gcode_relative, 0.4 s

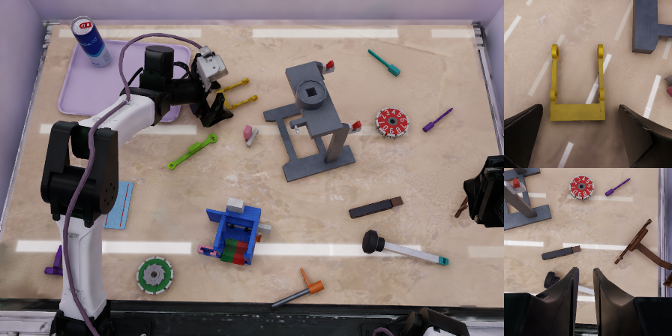R 229 -337 285, 82 5 -57, 6 -100 0, 16. L 532 88 22, 37 -81 -46, -91 -42 1, 81. Camera 1 -10 907, 37 3 -93, 2 -100 -2

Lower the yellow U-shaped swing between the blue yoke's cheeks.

T1 G91 G1 X0.0 Y0.0 Z0.0 A0.0 B0.0 C0.0 S14.9
T2 G91 G1 X0.4 Y0.0 Z0.3 A0.0 B-0.1 C-0.2 S39.1
